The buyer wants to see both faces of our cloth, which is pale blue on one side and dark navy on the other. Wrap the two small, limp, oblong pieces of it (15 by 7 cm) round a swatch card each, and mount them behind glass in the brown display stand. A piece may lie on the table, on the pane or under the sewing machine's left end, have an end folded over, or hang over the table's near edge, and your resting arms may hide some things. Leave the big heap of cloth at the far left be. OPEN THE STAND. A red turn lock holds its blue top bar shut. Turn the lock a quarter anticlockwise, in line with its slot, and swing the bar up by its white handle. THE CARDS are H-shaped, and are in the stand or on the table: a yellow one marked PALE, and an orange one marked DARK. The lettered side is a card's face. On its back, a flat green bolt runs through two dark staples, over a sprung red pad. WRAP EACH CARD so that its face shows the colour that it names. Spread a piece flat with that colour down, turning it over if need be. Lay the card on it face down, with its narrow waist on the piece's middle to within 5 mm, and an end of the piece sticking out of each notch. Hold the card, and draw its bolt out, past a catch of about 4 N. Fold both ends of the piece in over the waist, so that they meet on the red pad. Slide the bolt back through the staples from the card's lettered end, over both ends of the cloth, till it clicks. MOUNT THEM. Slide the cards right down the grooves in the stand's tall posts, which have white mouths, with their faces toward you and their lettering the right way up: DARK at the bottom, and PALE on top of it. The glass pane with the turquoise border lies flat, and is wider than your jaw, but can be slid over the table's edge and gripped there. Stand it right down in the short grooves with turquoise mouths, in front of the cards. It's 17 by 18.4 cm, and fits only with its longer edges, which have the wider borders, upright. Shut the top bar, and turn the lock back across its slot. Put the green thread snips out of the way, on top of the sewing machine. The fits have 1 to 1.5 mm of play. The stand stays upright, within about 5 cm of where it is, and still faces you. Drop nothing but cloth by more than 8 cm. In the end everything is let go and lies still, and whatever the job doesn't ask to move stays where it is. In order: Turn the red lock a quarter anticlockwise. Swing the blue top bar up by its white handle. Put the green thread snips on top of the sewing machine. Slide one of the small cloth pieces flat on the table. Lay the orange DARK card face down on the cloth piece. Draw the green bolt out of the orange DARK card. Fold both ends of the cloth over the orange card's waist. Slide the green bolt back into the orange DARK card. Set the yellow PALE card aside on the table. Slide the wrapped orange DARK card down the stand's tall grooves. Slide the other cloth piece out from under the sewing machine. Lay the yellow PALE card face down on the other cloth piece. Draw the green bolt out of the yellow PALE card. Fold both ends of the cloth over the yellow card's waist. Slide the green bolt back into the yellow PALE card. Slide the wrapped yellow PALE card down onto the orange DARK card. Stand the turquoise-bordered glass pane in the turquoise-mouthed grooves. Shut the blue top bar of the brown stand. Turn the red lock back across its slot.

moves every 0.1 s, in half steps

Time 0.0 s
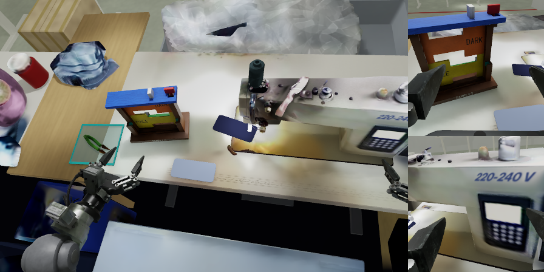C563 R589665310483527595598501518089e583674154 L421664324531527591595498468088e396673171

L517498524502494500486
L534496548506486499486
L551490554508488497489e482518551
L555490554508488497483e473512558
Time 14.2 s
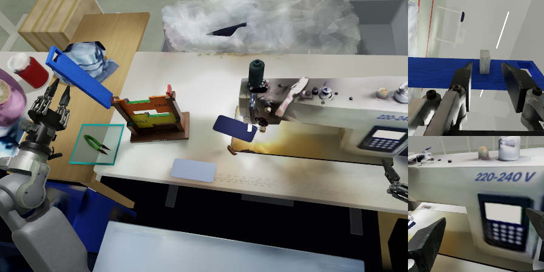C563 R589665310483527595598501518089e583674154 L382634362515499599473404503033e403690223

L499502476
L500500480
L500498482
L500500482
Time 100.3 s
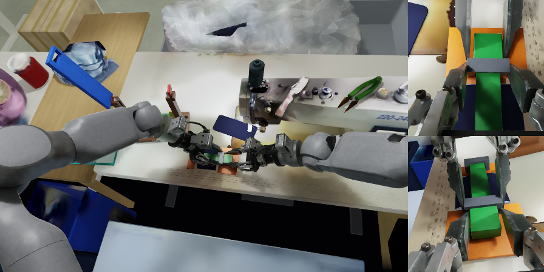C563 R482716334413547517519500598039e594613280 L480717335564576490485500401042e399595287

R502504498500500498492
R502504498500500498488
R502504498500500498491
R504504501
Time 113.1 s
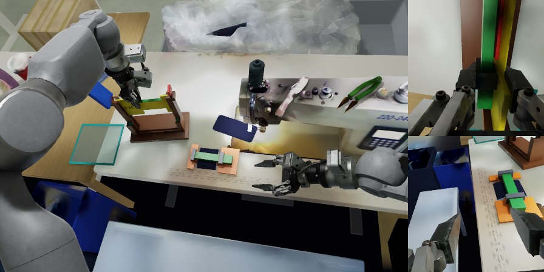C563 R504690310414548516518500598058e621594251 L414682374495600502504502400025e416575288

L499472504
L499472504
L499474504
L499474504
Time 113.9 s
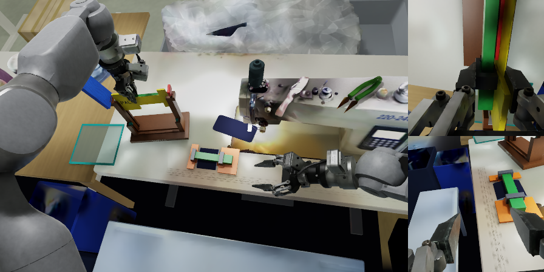C563 R504690310414548516518500598058e621594251 L414674374495600502504502400025e416572287

L499474504
L499474504
L499474504
L499472504
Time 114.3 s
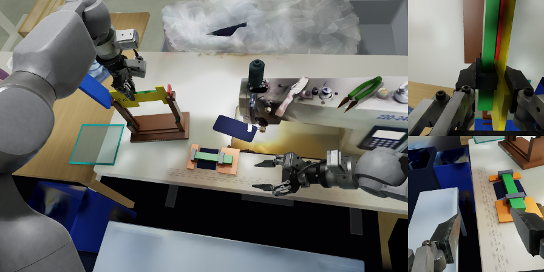C563 R504690310414548516518500598058e621594251 L414671374495600502504502400025e417571286

L499474504
L499474504
L499474504
L499472504
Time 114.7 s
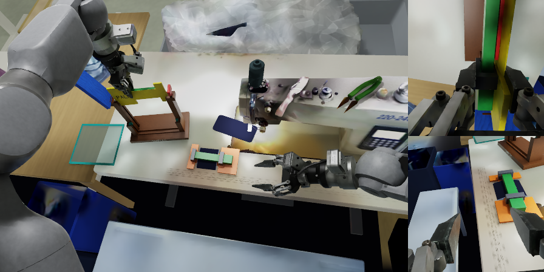C563 R504690310414548516518500598058e621594251 L414667374495600502504502400025e417570285

L499472504
L500474504
L500474504e514492500
L500482504e514494500
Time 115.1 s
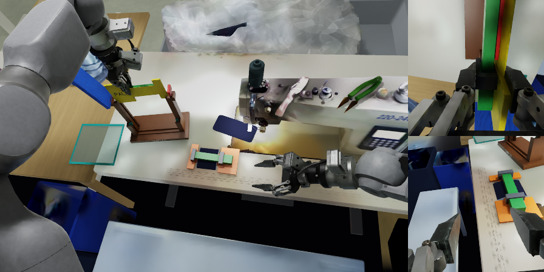C563 R504690310414548516518500598058e621594251 L414663374496600502504502400025e418568285

L497490504
L499494504
L500494504
L500496504
L500496504
L500496504
L500496504
hold
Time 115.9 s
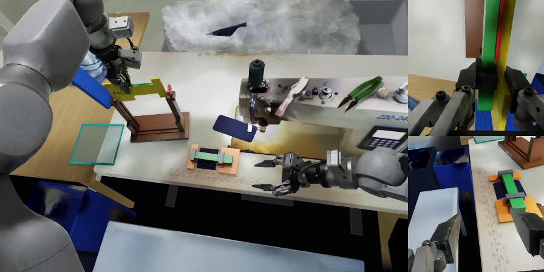C563 R504690310414548516518500598058e621594251 L414662374495600502504502400025e419567284

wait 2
R498494502486508500500 L499478494
R497488506474516499500 L500458486
R493482507476514501500 L501464458
R493484505482512500500 L501488429
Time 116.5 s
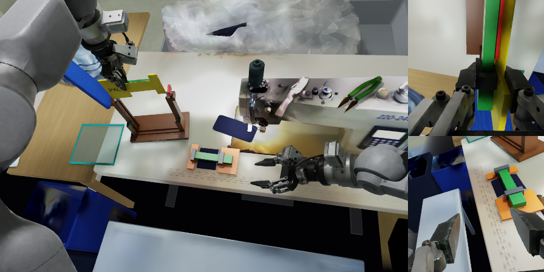C563 R503689311415550517528515595058e621593250 L414655371495600505504505400025e417562280

R495488505482512500500 L503502411496500497490
R494490503490506501500 L504504437
R494490503488506499500 L518518447501506494490
R495488505480512500500 L536532445507510491490
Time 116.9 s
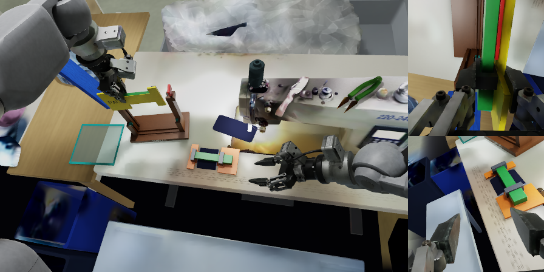C563 R503687311417552517535526590058e621591250 L416657361498600507503507400025e411554270

R493484505482510500500 L537532439507508491490e469468447
R495488505484510500500 L544538446509510489490
R495488507484512500500 L551546453510512487490
R495488505482512500500 L555552453512514486490
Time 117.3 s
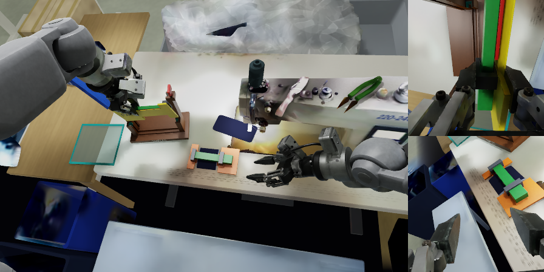C563 R502686312418554517542537583058e621590250 L423662354506599516498516401025e405550262

R496490502490506499500 L538536463507510491490
R497490504490506499500 L540534463505510489490
R495490505484510500500 L548540468512512486490
R495488507482510500500 L557552455512514484490
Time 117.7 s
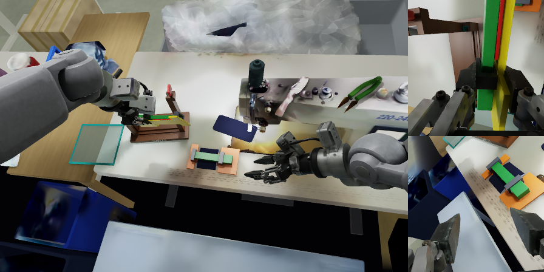C563 R501684312419556516547547575058e620589250 L433670350516595526492528404025e397552257

R497492504490506501500 L540536461505510491490
R497490508490508499500 L538536463507508491490e464520486
R497490508484512500500 L548540468514512486490e456528485
R495486509482510500500 L561554452512514484490
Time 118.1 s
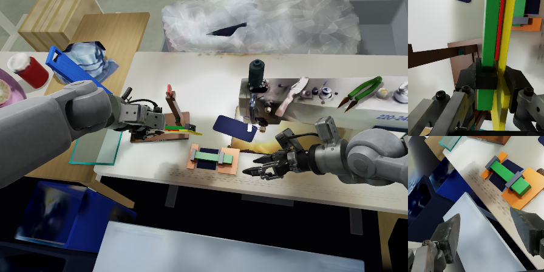C563 R501682313420558516551553567058e619588251 L439676347524591533489537408025e391555254

R499492506490506499500 L541536461505510491490
R499492508490508499500e500502500 L540538461505510489490
R497490506484510500500 L548542466512512486490
R495488507482512500500 L556558451510512485490
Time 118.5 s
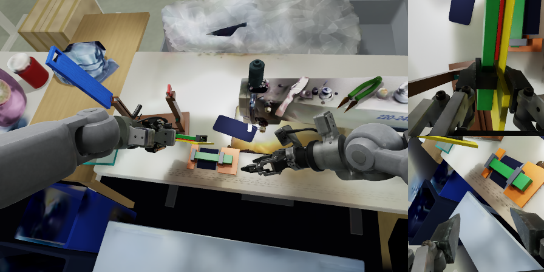C563 R500681313421560514556561556058e619587251 L449683342535584541485548413025e386560253

R497492508490508499500 L539540459505508491490
R493496507492506501500 L538538461505508491490e474536505
R489500509488508501500 L550542466512512486490e469548510
R487504508488508499500 L557552453510514485490
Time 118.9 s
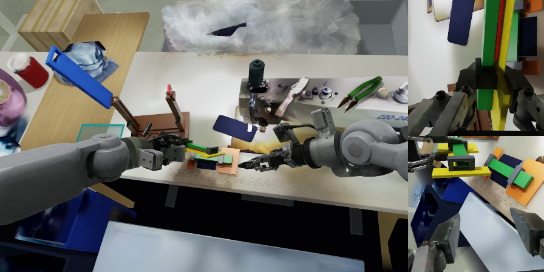C563 R498680314421560514559566547058e617586253 L457690337544577546484557419025e381567255

R491502507492504499500 L540538461505510489490
R483510506e479490523 L532532468503506492490
R477518509e475494529 L531528474505506491490
R478524503 L530528468505508493490
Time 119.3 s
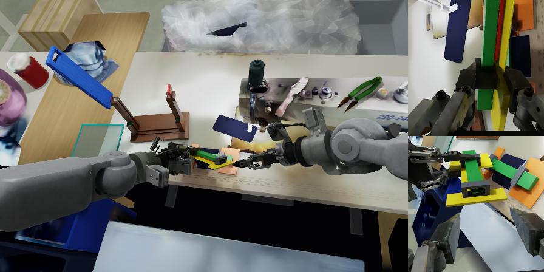C563 R494682315422561513559567545058e613585257 L463695334550572548483562424025e379573258

R482520504 L525522475503506494490
R486514504 L521520477501504494490
R489510505498502500500 L520516481501504496490
R489508505 L518514480501504496490
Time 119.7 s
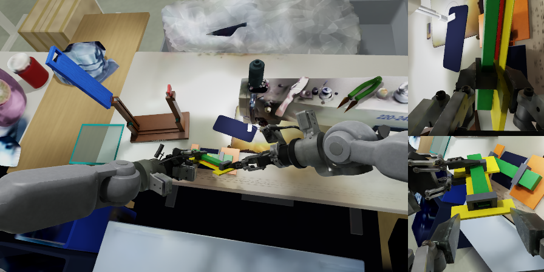C563 R492684315422561512559567544058e611586260 L466698332553569549484565426025e379576260

R489508505 L518512482
R489508505 L516514482500504496490
R491508505 L518512484501504496490
R495506505 L510510487
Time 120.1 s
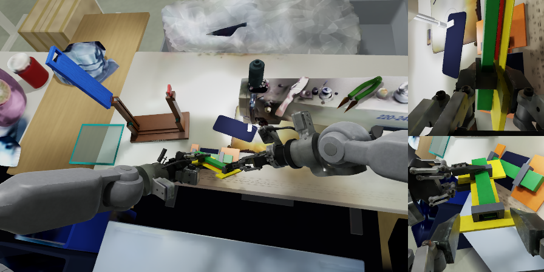C563 R490686316422561512560567544058e610587262 L469700330556567549484567428025e379578262

R498502502 L507504489
L507502489
L505502489
L505502489
L505502489
L505502491
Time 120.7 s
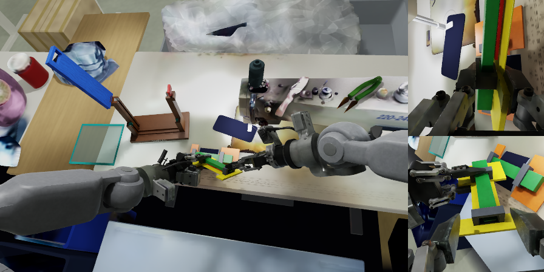C563 R490686316422561513560567544058e609587263 L469700329556566549484567428025e379578262

L501502496
hold
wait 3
R494512499
R487520496
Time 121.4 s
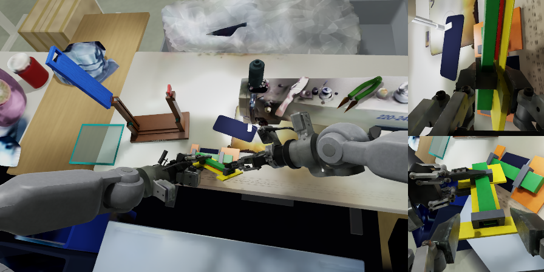C563 R489687316422561513560567544058e609587263 L469700329557567549484567427025e379579262

R487524492
R491514495
R493510495
R494510497502500498500
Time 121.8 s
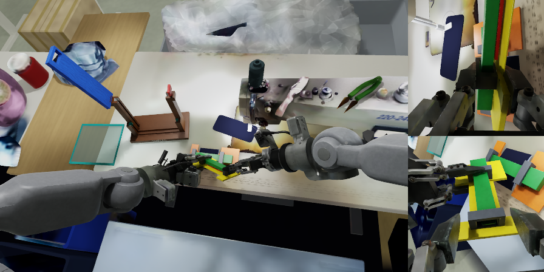C563 R487690316422561513560567544058e608589265 L469700329557567549484567427025e379579262

R491514495
R489514491
R491514491
R493510493
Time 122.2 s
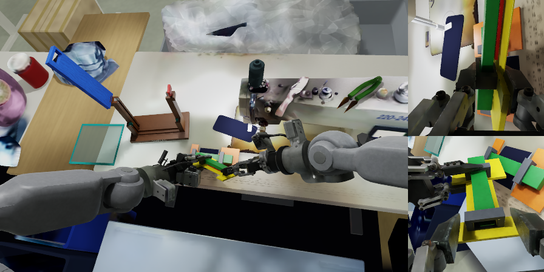C563 R486693315422562514560566544058e607590267 L469700329557567549484567427025e379579262

R496506497
R498502496
hold
hold
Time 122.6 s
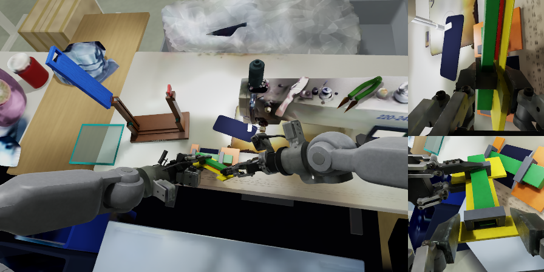C563 R485693315422562513560567544058e606590267 L469700329557567549484567427025e379579262

R500500500500498500460
R500500500500498500460
R500500500500500500460
R500500500500500500460
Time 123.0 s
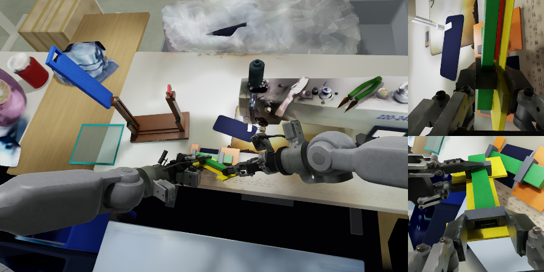C563 R485693315422562513560567544042e606590267 L469700329557567549484567427025e379579262

R500500500500500500460
R500500500500500500460
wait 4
L500500500500500500521
L500500500500500500521
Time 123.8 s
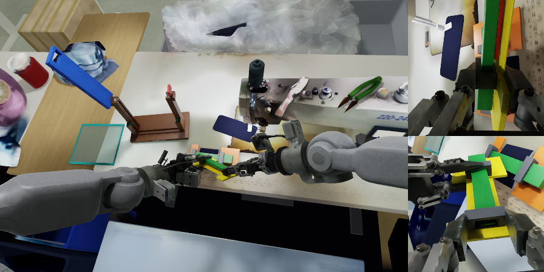C563 R485693315422562513560567544042e606590267 L469700329557567549484567427032e379579262

L500500500500500500518
L500500500500500500507
hold
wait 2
L484480486
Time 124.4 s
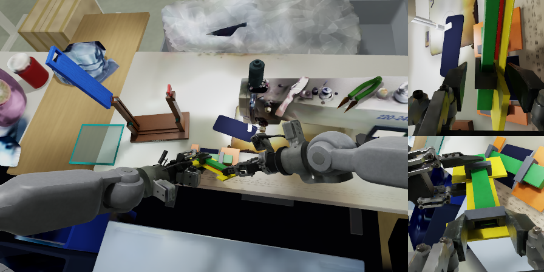C563 R485693315422562513560567544042e606590267 L469700328556567549484567427044e378578260

L468458472
L462444466
L461444464
L477466479
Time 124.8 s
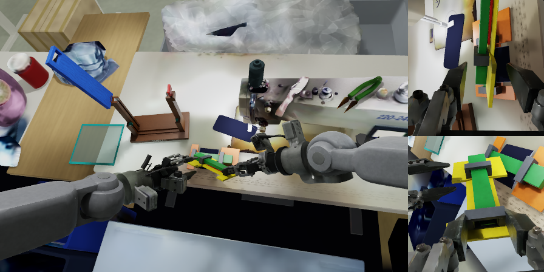C563 R485693315422562513560567544042e606590267 L461691322556567548484567427044e372574247

L493486495
hold
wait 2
R530508498512492501490
R558514497522486499490
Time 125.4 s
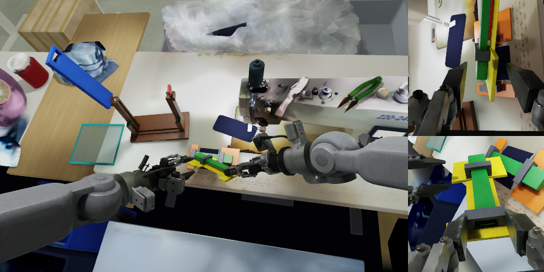C563 R488694315422561513558563551042e608590266 L461690322556567549484567427044e371573244

R558516499516492500490
R556512499518490502490
R564514496524486501490
R561516501516492500490
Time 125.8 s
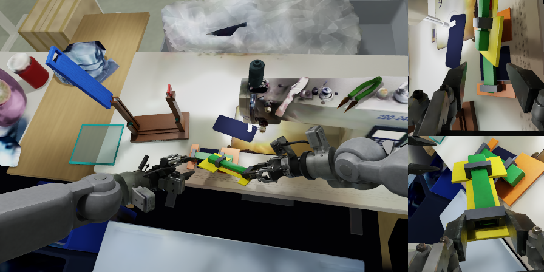C563 R500697314420558515552555565042e615592259 L461690322556567549484567427044e371573244

R561514501516490500490
R567514502524486499490
R561516503518492500490
R561514501518490502490e528518466 L500500500520524518500
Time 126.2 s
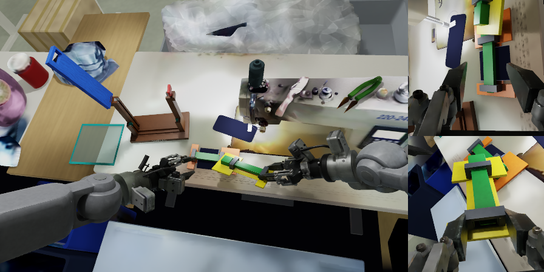C563 R511699314419556515545545577042e620594253 L461690322557566549480569430044e372572245

R566516500524486501490 L500500500538548534500
R561518505518492500490 L500500498532540528500
R559516501516490500490 L498502500532538528500
R566516498522486499490 L498500500540548533500
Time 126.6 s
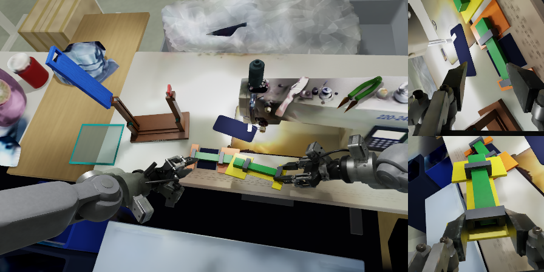C563 R522701314417553516537532587042e624596248 L462689322557566548445575463044e377567248

R561518501518490500490 L500502498532540528500e518484512
R560518499518490500490 L498506496532540528500e518486514
R568518498522486499490 L500502500540550533500
R563518500516492500490 L498504498531538526500
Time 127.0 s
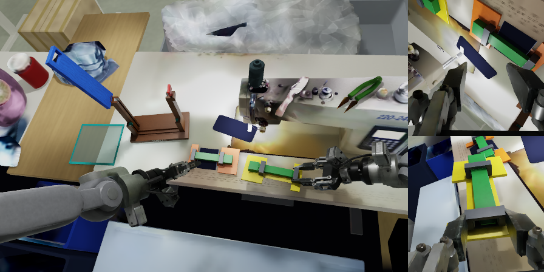C563 R534704313415550516528518594042e626599244 L462689321558566547424564503044e382563252

R563518500518490500490 L496504500532538528500
R566518498524486499490 L498504500541548535500
R561520501518490500490e512526480 L500504498532540528500
R548528500512492501490e509530489 L498506496534544532500
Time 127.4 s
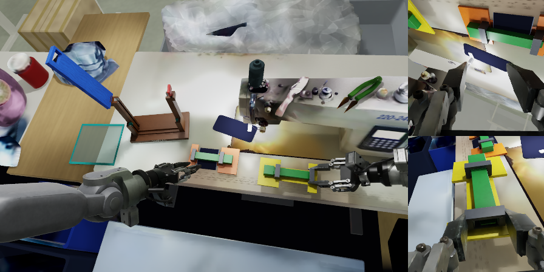C563 R545707313414548515520505598042e628603241 L463689321558567547419541543044e390558256

R543532503514492500490 L498504500548558542500
R530548500508496499490 L496506499552562546500e554478530
R512558501 L496506499550562546500e539488521
R500538498e499530506 L496504500552562544500
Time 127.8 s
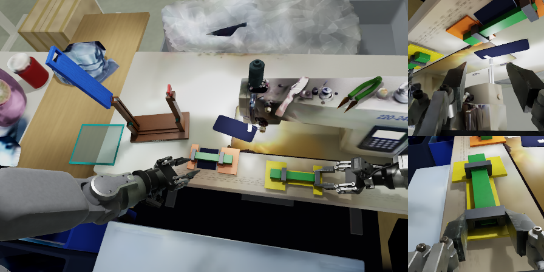C563 R549715313413548515517500599042e627608244 L463690320557568546444492582044e400553262

R502514498e506524487 L498502502552564544500
R502498504 L496506499552564546500e522496511
L496504502552564546500e500500500
L483492508521534536500
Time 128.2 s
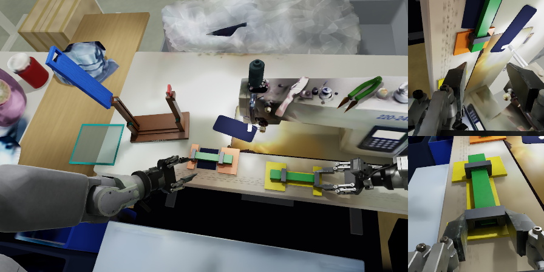C563 R549716313413547515517500599042e628611242 L462691318555571544492452587044e407551264

L465484510492506531500
Re506512485 L461476511484498530500
Re508512485 L459476511482498530500e545452454
L461476511482498530500e529464458
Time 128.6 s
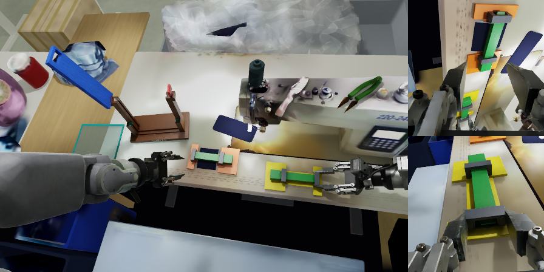C563 R549716313413547515517501599042e629612241 L454689318540585535500462592044e418541258

L464472517483498528500
L465474514483498528500
L464476515484498530500e520486483
L463476513482498530500e503494490
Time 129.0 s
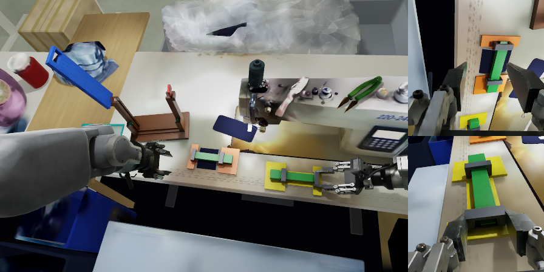C563 R549716313413547515517500599042e629612241 L444685318516597520505478598044e426536253

L470474516481498527500
L470476516483498526500
L473482513487500522500e503506512
Re505506491 L479488509488500518500e475512513
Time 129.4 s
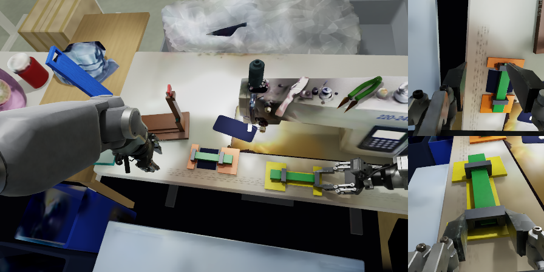C563 R549716313413548515517501599042e629613241 L437681319499600509506491599044e429536254

Re505508491 L493494509495498507500
L497494508497500506500
L490494503493500509500e479510511
L489494505491500511500e473514513
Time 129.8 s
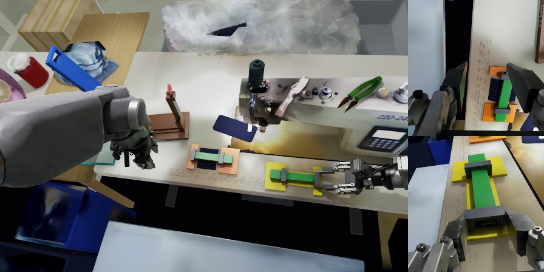C563 R550716313413547515517501599042e629613240 L434680320492600504506496600044e426538256

L495494505493498509500
L493494505493500509500
L493494505495500509500e488512514
L495498505e479510509
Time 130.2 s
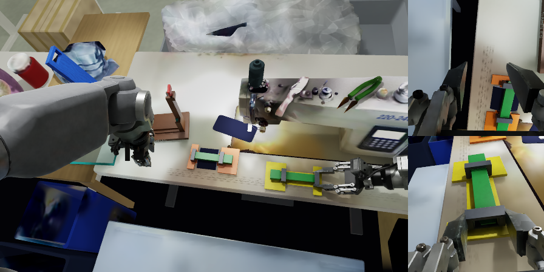C563 R549716313413547515517501599042e629613240 L432678320485599500506501600044e424539258

L506502501
L504502501
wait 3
R500500500500500500518
R500500500500500500518
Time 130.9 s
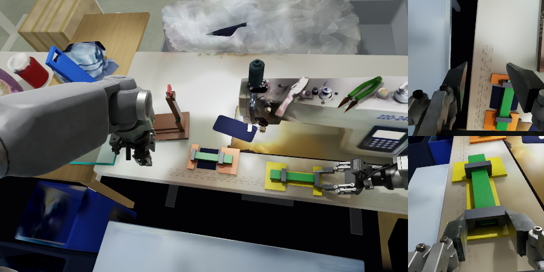C563 R549716313413547515517501599047e629614240 L432679321485599500506501600044e423540258

R500500500500500500516
R500500500500500500507
hold
hold
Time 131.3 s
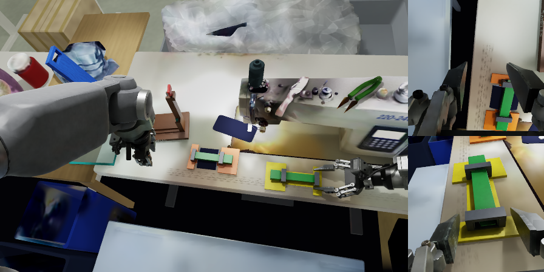C563 R549716313413547515517500599059e629613239 L432679321486599500506501600044e423540258

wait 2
R500466500
R500430500
R471426512
R444444521
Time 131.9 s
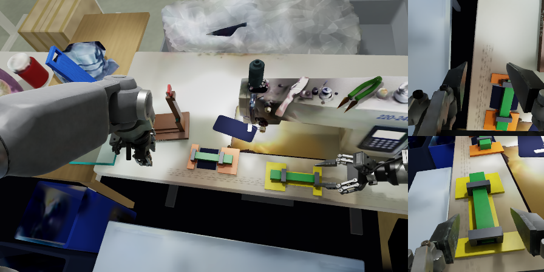C563 R547707314414548515518501598059e631610236 L432679321486599500506501600044e423540258

R426472519
R424488521
R422498518
R447500511
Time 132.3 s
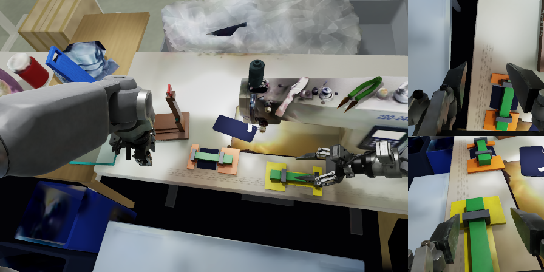C563 R534704319413548515517500598059e628609242 L432679321486599500506501600044e423540258

R447502509
R440502518
R422500518500498502500
R447500511
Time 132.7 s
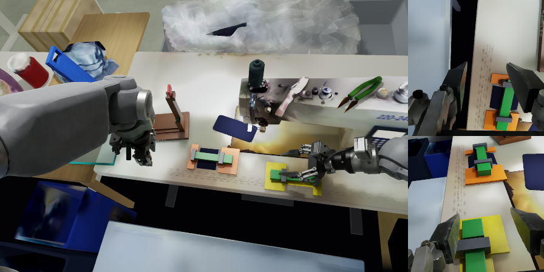C563 R523705322413547515517500598059e624610249 L432679321486599500506501600044e423540258

R449502508500498502495
R440504518500500502495
R424502519
R449502512
